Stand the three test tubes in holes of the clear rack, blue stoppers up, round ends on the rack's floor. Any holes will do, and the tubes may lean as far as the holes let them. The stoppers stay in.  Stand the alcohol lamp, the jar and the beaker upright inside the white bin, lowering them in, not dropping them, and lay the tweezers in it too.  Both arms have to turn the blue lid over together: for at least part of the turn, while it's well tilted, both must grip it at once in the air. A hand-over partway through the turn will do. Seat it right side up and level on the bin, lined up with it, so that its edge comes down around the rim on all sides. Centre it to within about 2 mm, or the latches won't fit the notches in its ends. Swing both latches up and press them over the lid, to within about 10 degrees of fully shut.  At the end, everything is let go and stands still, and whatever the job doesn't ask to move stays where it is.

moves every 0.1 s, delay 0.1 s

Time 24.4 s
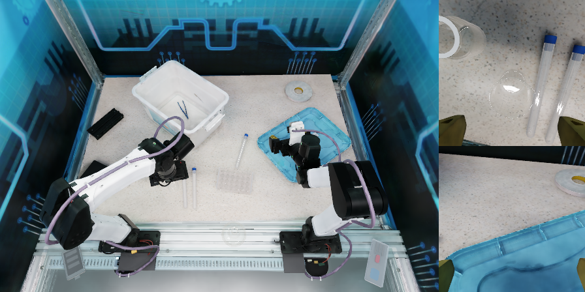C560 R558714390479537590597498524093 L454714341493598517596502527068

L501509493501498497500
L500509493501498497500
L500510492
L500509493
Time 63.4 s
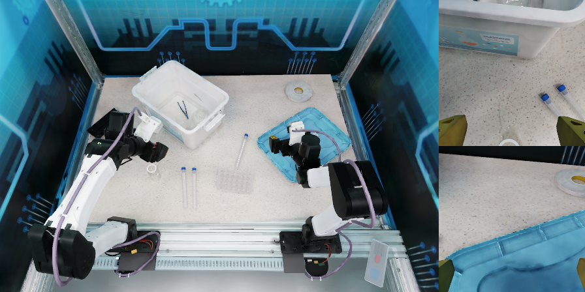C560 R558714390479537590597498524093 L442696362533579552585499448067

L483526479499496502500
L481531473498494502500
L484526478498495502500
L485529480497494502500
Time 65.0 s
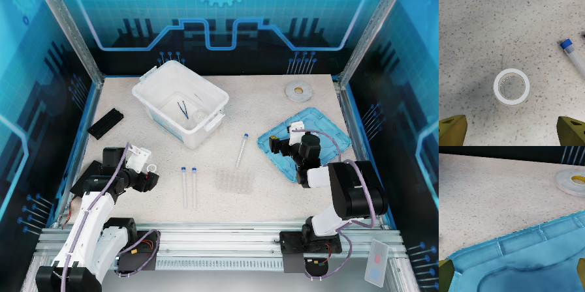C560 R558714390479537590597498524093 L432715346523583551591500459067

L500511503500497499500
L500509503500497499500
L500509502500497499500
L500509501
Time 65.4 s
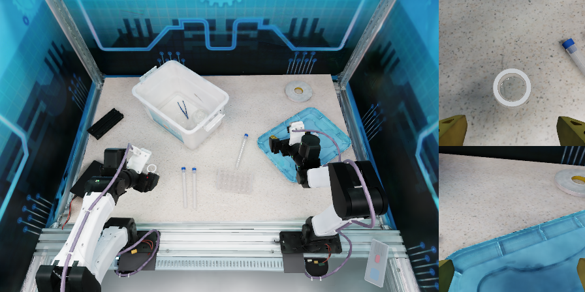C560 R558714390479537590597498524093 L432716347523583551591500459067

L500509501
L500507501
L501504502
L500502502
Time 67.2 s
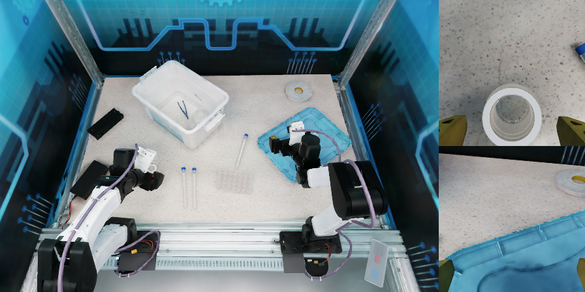C560 R558714390479537590597498524093 L434725352523583552592499461067

L503507506
L503506507
L504505507
L503503506
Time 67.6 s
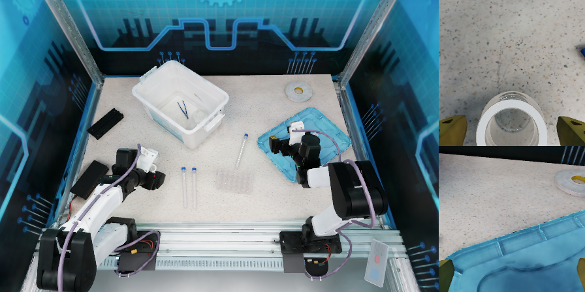C560 R558714390479537590597498524093 L435728353523583551592499461067

L502501504
L501499503
L501499502
hold
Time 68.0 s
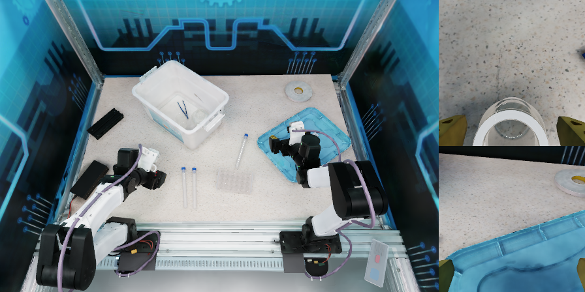C560 R558714390479537590597498524093 L435728354523582552592499461067

hold
hold
hold
hold
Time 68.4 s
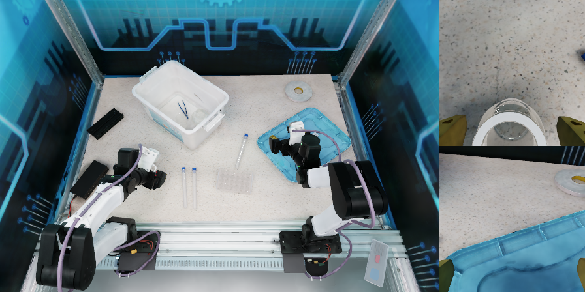C560 R558714390479537590597498524093 L435728354523582552592499461067

hold
L500500500499500500460
L500500500499500500460
L500500500499500500477
L500499500499500500485
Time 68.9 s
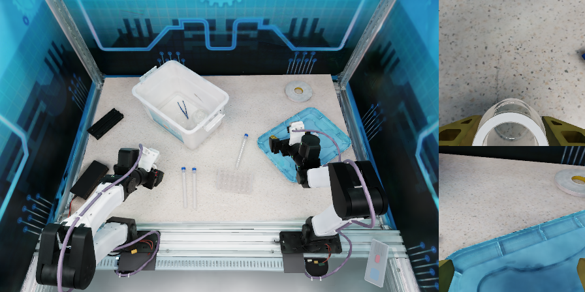C560 R558714390479537590597498524093 L435728354523582552592499461043

L500499500499500500485
L500499500499500500485
L499490499
L499480498
L499472498
L499466501502500500490
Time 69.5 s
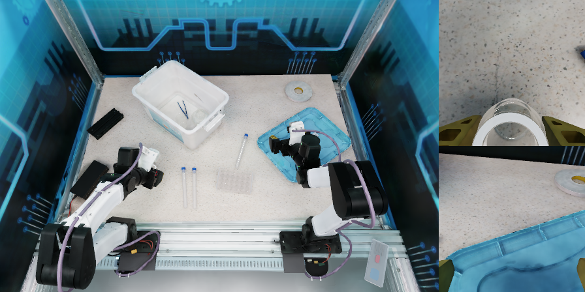C560 R558714390479537590597498524093 L435726353523584550592498461043

L499473501
L499485499
L499493497
L499493499
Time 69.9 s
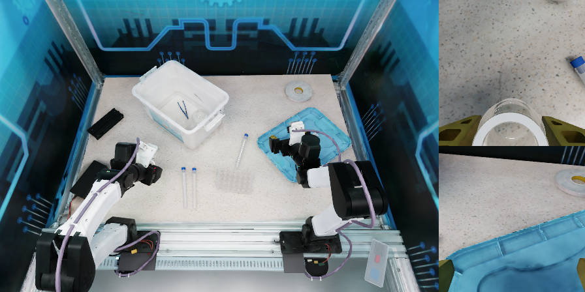C560 R558714390479537590597498524093 L435721354523583550592498461043

L499492501
L499491502
L500491502503500500490
L500492503503500500490
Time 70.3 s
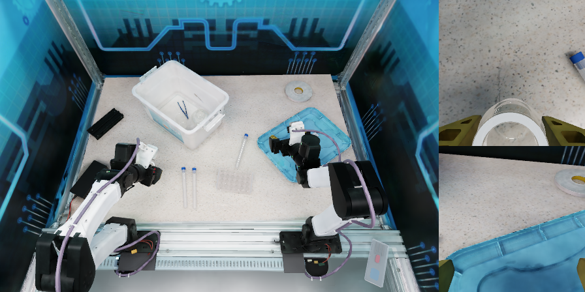C560 R558714390479537590597498524093 L435721353523583550592499461043

L500495502
hold
hold
hold
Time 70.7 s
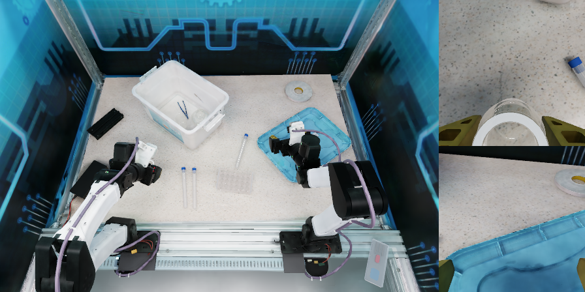C560 R558714390479537590597498524093 L435719354523583552592499461043

L499484503499497499490
L498468505498493498490
L498456520499485495490
L498455531499479493490
L498465538498475492490
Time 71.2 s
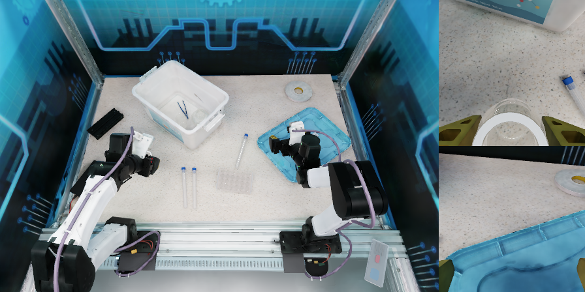C560 R558714390479537590597498524093 L435704361521579557595497470043

L498471542498474491490
L497467541501475491490
L496460540503476491490
L498452539505478491490
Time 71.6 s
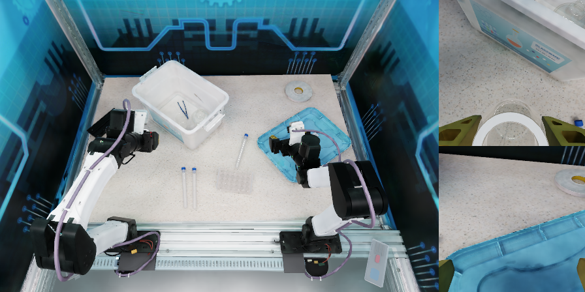C560 R558714390479537590597498524093 L435691374513577563599489492043

L499449538506479490490
L504459542505481489490
L509469547503482488490
L513487548500484490490
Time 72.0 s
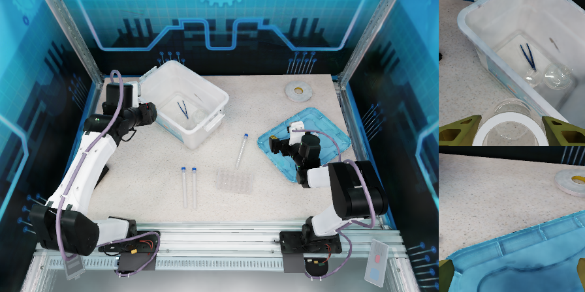C560 R558714390479537590597498524093 L436672388509569572597478508043

L516499547499487491490
L516505543499488492490
L511506533500490494490
L512509534501491495490
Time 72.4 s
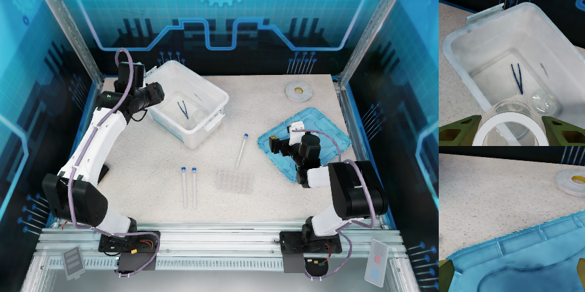C560 R558714390479537590597498524093 L441671402507569572594471518043

L514513537502492495490
L518515545503492496490
L516514539503494496490
L515517538503494498490
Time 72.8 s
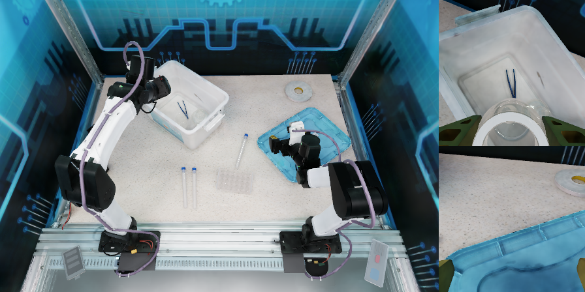C560 R558714390479537590597498524093 L446675410505570571592469524043

L513519538504494499490
L515524543504494500490
L513524537503495500490
L509530534501495502490
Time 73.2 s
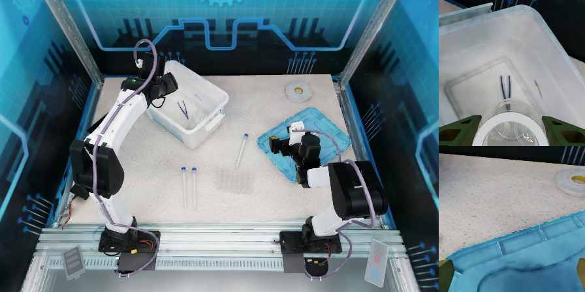C560 R558714390479537590597498524093 L449682419502571570591469528043

L506532532500495504490
L505536534499495506490
L505533529499496505490
L498538525496497507490
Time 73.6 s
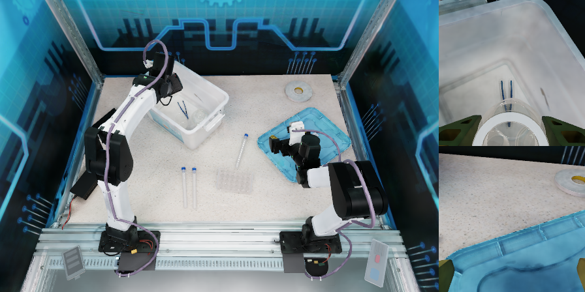C560 R558714390479537590597498524093 L450691426497574567591474532043

L492540522495497509490
L487544522493497512490
L486542515492498511490
L484548509490499512490
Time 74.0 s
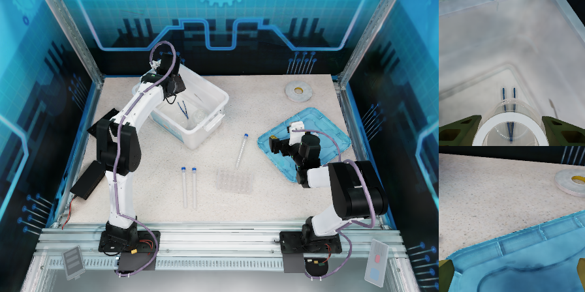C560 R558714390479537590597498524093 L450700433492576565592481534043

L479552506488499513490
L477553507488499513490
L481544505490499511490
L485543501492499509490
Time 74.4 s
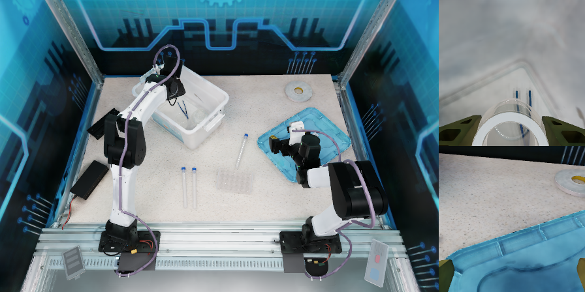C560 R558714390479537590597498524093 L446710435486580558593491536043

L489539499494500507490
L490538500496500506490
L491539501496500506490
L491543500496500506490
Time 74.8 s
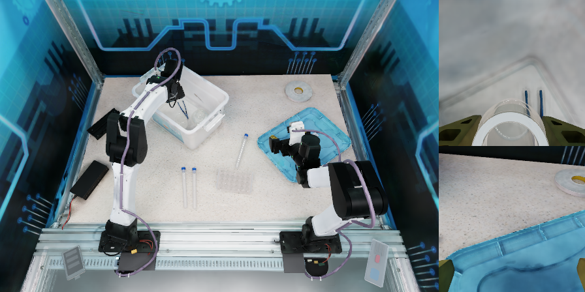C560 R558714390479537590597498524093 L445714434484581556593493536043

L491542500496499505490
L492540500496499505490
L492537500497499504490
L492537500497499504490
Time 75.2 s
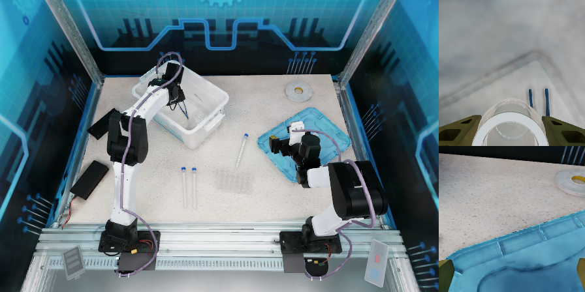C560 R558714390479537590597498524093 L445718435484582555593495536043

L492537499497499504490
L492536500497499504490
L492534499497499504490
L492532499497499504490
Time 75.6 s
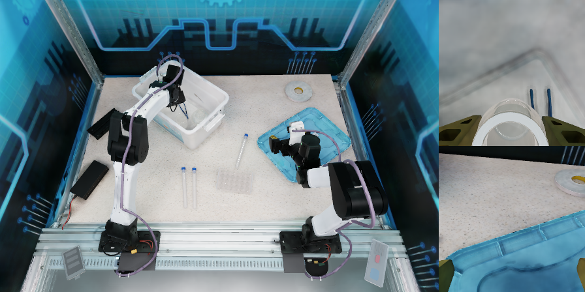C560 R558714390479537590597498524093 L445720435484582556593495536043

L491530498497499504490
L492529498497499504490
L492529498497499504490
L492528498497499504490
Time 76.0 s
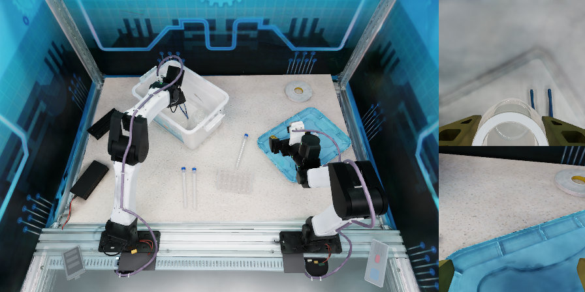C560 R558714390479537590597498524093 L445721435483581556593495536043

L493525498496500504490
L494517499497500503490
L497505500
hold
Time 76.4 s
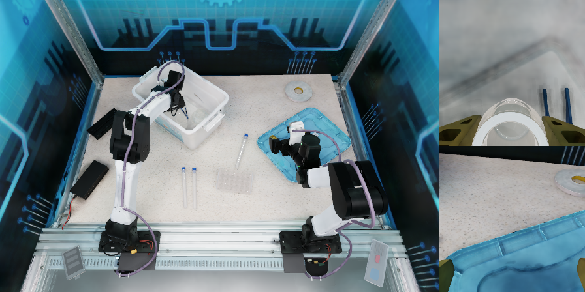C560 R558714390479537590597498524093 L443728434481582553593499536043

hold
hold
hold
R500500500500500500460 L500500499500500500525
R500500500500500500460 L500500499500500500525
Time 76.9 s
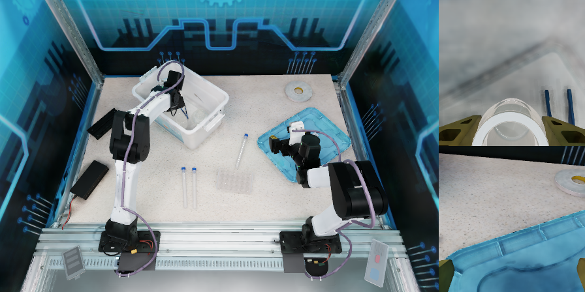C560 R558714390479537590597498524074 L443728434480582553593499536047

R500500500500500500460 L501500499500500500519
R500500500500500500476
R500500500500500500486
hold
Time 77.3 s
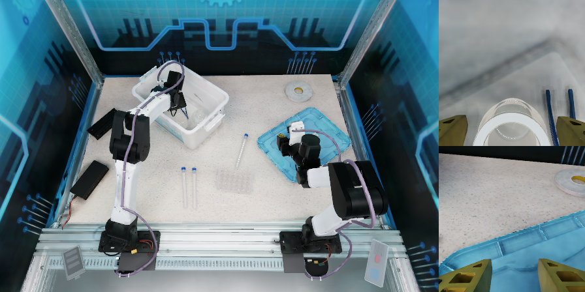C560 R558714390479537590597498524031 L443728434480582553593499536066

hold
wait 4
R506509495493505501500
R512518491487511503500
R516522488482515505500 L499485497499500500500
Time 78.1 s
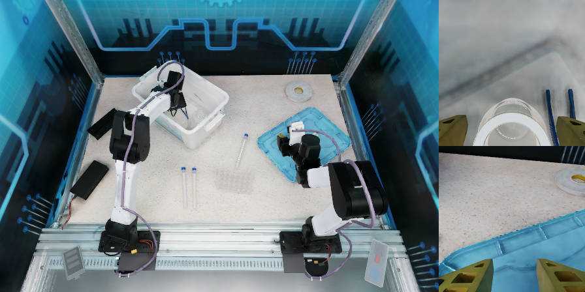C560 R559716389481541589598499522031 L443728434480582553593499536066

R519519489480518506500 L498470495497500500500
R515512493484515505500 L498467494497500501500
R516508495484516505500 L501454498
R517510493482518505500 L501449499501501500500
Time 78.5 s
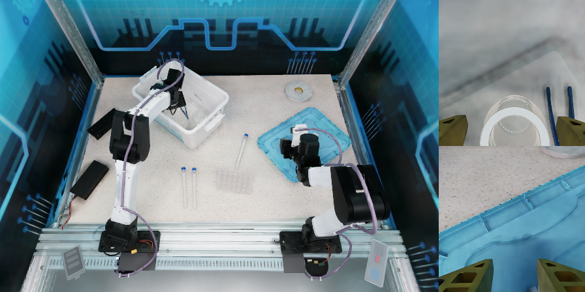C560 R564721387491554584600506507031 L443724434479583551593501536066

R519509490481520506500 L508444501504505499500
R520508488481521506500 L516443503506510498500
R518507487484518505500 L518447502507511498500
R519507482484519504500 L525441504511516496500
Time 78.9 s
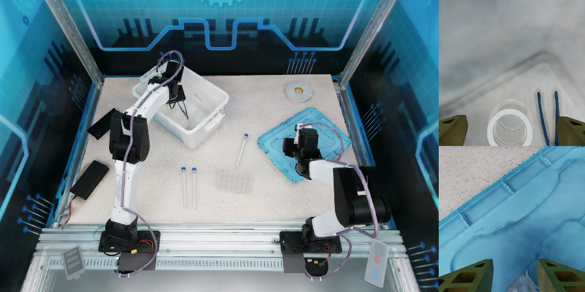C560 R568723386500566575599511489031 L444716436480582553594501533066

R520505479483521504500 L533435504514521495500
R517502483487517503500 L530442504514518495500
R518497480487519503500 L531445501515521495500
R521496475486522503500 L531449497515524495500
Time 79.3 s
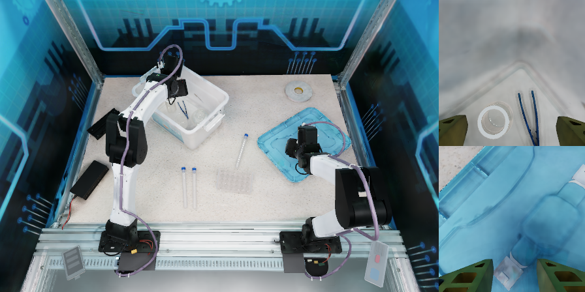C560 R572725383508575565596513474031 L450705436490578562598497519066

R524492470485525503500 L526450490515528495500
R526489466485526503500 L523443486517530494500
R526487463484526503500 L517436481518531492500
R525486460484526503500 L513432477518532491500
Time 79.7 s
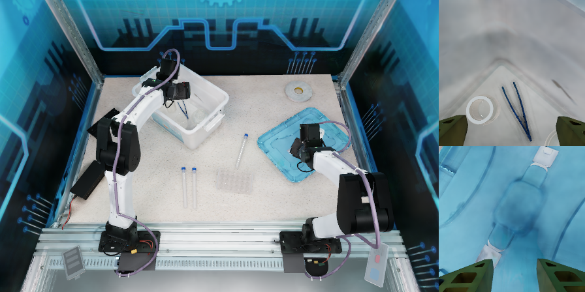C560 R578722377517582554587513452031 L455700429508574566600494494066

R518490468487520502500 L509442485516524492500
R517490467487519502500 L506446482516523492500
R517489466486519502500 L508452475516524492500
R517487469487517501500 L508459474513522492500
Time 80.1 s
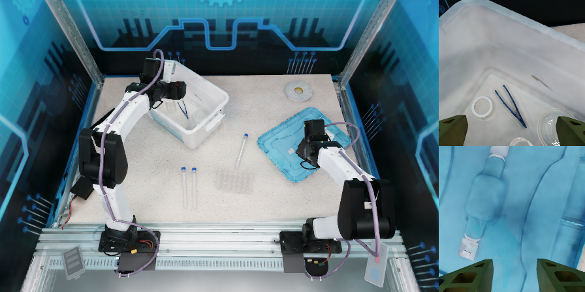C560 R582720370522588542577511437031 L453691422525568569596491475066

R517490468487518501500 L504452472516521492500
R518497465486520501500 L503447470520521491500
R516500467487517501500 L504453472518519492500
R515507473489515500500 L504452470520520492500
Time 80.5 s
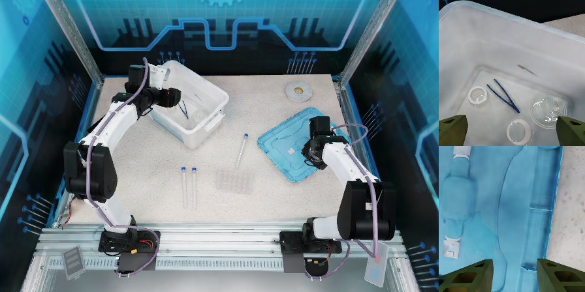C560 R587718365525592531565508425031 L450686413538561570591488461066

R514515478490512500500 L506451468522521492500
R511514482491509500500 L507460472519518494500
R508513483491506499500 L507460471520518494500
R504509485492504499500 L508461473520518494500
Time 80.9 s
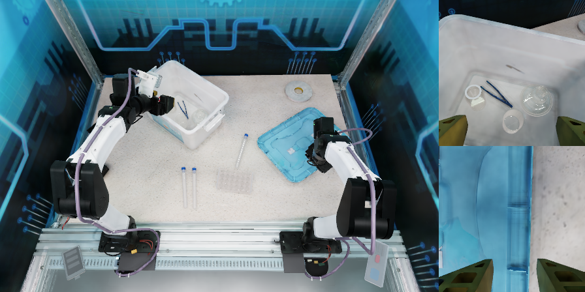C560 R590720363526593527559507419031 L448680405549550571585489449066

R504508485493503499500 L506467470519517494500
R504508485493503499500 L507468478516514495500
R504508485493502499500 L508468481516513496500
R503508485493502499500 L507470482515513496500
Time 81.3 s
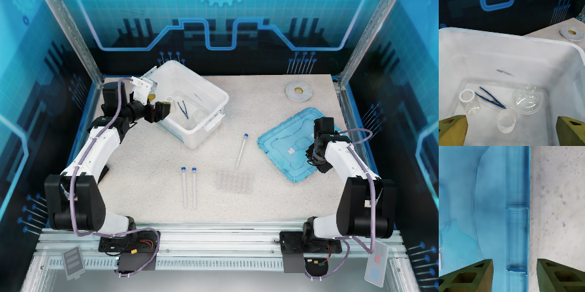C560 R590720363526593526558507419031 L448678399557542570580491441066

R502506487493501499500 L505475480514512497500
R501505489495501499500 L504475481513511497500
R501503493497501500500 L506475483513511497500
R500501496 L506475484512510497500
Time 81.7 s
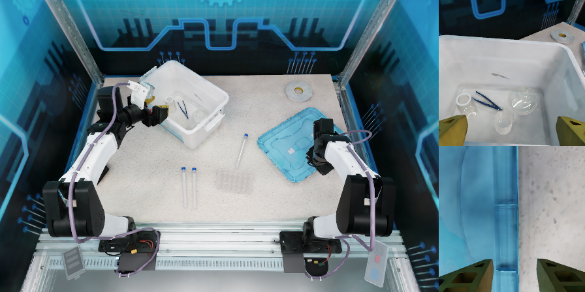C560 R591722360527594521557502418031 L447677395561538569577493436066

L505476484512510497500
L505476484511509497500
L505477486511509498500
L506477488510508498500
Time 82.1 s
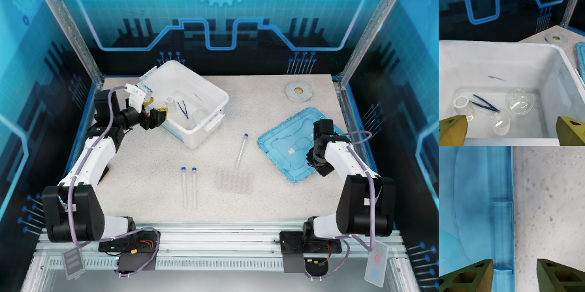C560 R591722360527594520556501417031 L446677392564535569574494434066

L506478490509507498500
L506479491508506498500
L506480492508506498500
L505480492507506499500
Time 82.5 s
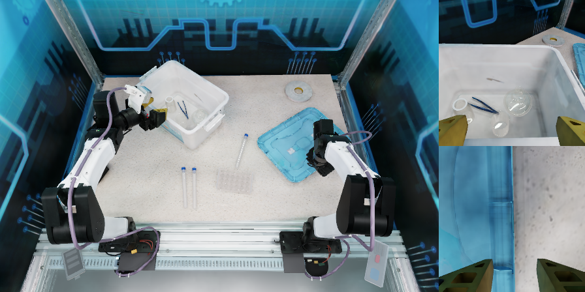C560 R591722360527594520556501417031 L447676392565533568574495432066

L505480492507505499500
L505482493506505499500
L504487496505503499500
L502493499502502499500
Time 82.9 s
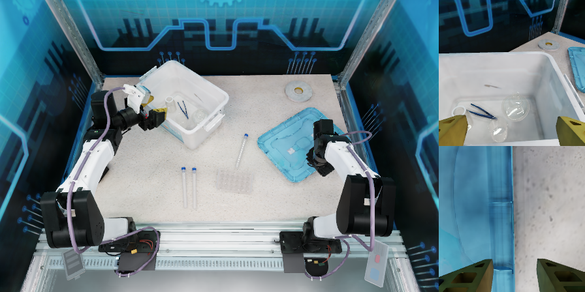C560 R591722360527594520556501417031 L448672390568529567571498429066

L500498501
hold
hold
hold
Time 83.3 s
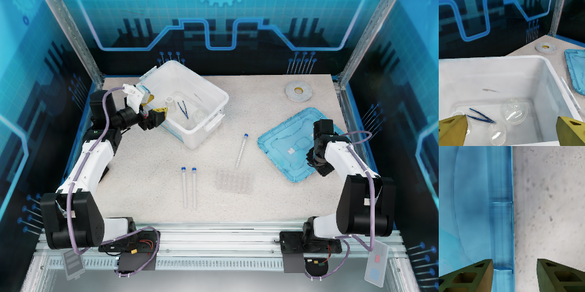C560 R591723359527594520556501417031 L448671390569528567570498428066

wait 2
R503507504
R505514506501499500500
R506516506
R505518510
R504517512502497500500
R503516512502497500500
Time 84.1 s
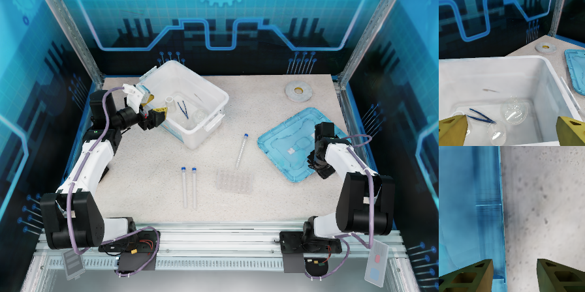C560 R593727358528594519554500416031 L448671390569528567570498428066

R503514511501497500500
R502513512501497500500 L500502501
R502514511501497500500 L500502501
R502514509501497500500 L500502500
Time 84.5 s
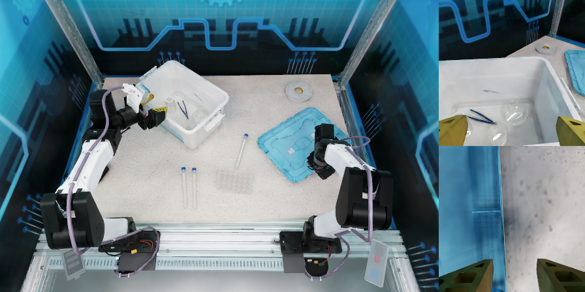C560 R593730359528594519554500416031 L448670390569527567570498428066

R502512508501497500500 L500502500
R502509509501497500500 L500503500
R501506509501496500500 L500503500
R500506508501496500500 L500503500
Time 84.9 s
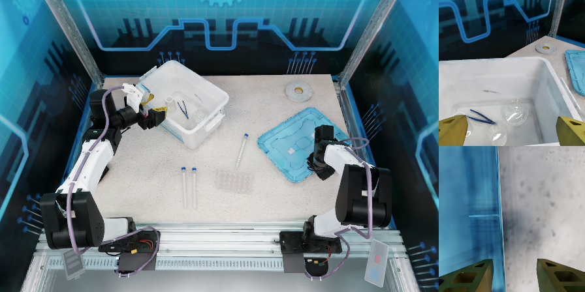C560 R594731360528594519554501416031 L448670390569527567570498428066

R500506507500497500500 L500502500
R500506507500497500500 L500502500
R500505506
R500502505
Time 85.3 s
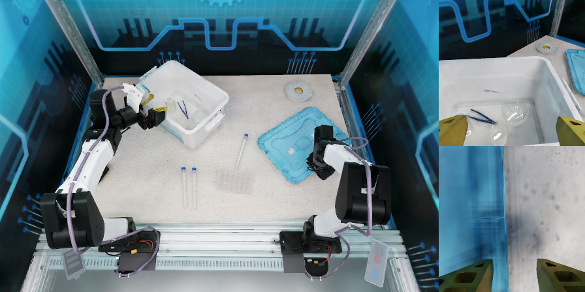C560 R594732361528594519556500417031 L448671390569528567570498429066

R499501504
R499501502
hold
hold
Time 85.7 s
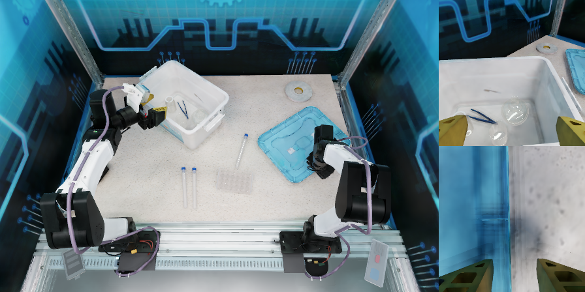C560 R594732361528594520557501418031 L448671390569528567570498429066

hold
R499501501500500501470 L500501500500500500479
R499501500500500501470 L500501500500500500479
R500500498499500500489 L500501500500500500488
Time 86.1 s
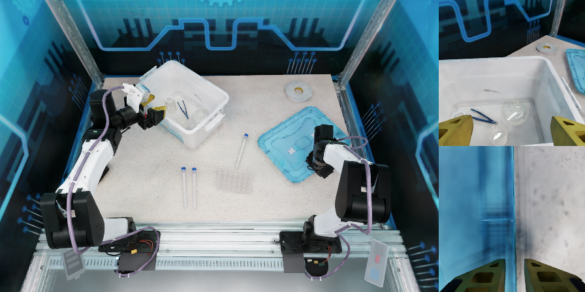C560 R594732362528594522557502418002 L448671390569528567570498429046

R499498496
R499498496
R499498496
R499484492496500501499
R499469488495500500499
R499467489495500500499
